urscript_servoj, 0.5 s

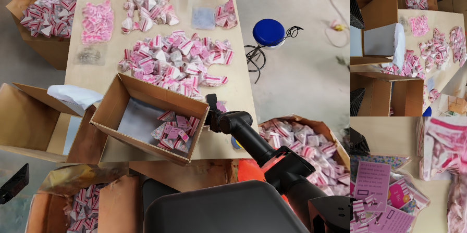R joints -22 -18 37 -64 -55 40 -28, 459 -179 25, 40 2 -91, 2 -100 -1, 49. L joints 24 25 73 -152 -5 75 -96, 262 444 536, 75 -30 -59, -37 -93 0, 95. Camera 164 31 1030, 30 -4 -95, -12 -99 0
servoj([-0.3808, -0.3139, 0.6452, -1.1148, -0.9552, 0.6930, -0.4838]) # right
rq_move(123) # right
servoj([0.4254, 0.4373, 1.2682, -2.6535, -0.0808, 1.3051, -1.6773]) # left
rq_move(0) # left

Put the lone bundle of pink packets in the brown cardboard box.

servoj([-0.3451, -0.3869, 0.5813, -1.3265, -1.0620, 0.8232, -0.5979]) # right
rq_move(240) # right
